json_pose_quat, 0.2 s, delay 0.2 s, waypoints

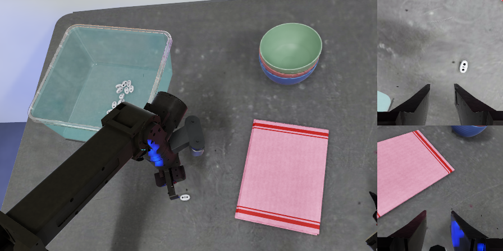R 232 -239 151, 70 32 -64, 59 -76 27, 25. L 290 159 105, 8 -8 -99, -96 -28 -6, 25. Camera 2 -7 844, 47 17 -87, 7 -99 -15
{"right": {"position": [0.232, -0.239, 0.151], "rotation": [0.016, -0.838, -0.345, -0.423], "gripper": 0.025}, "left": {"position": [0.290, 0.159, 0.105], "rotation": [0.006, 0.797, -0.601, 0.057], "gripper": 0.025}}

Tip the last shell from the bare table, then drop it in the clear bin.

{"right": {"rotation": [0.017, -0.840, -0.343, -0.420], "gripper": 0.026}, "left": {"position": [0.260, 0.150, 0.057], "rotation": [-0.001, 0.753, -0.658, 0.000], "gripper": 0.026}}
